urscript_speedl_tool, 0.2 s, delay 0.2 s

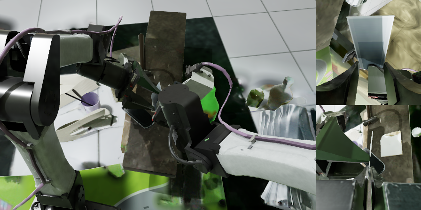R 9 567 403, -18 38 91, 86 50 -4, 3. L -9 575 420, 85 53 -5, 50 -76 41, 40. Camera 701, 0 82 57, 100 0 0

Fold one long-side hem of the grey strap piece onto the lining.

speedl(in_tool([0.005, -0.015, -0.003, 0.04, -0.02, -0.04]), a=5) # right
rq_move(255) # right
speedl(in_tool([0.005, 0.000, 0.017, -0.04, 0.03, 0.00]), a=5) # left
rq_move(101) # left
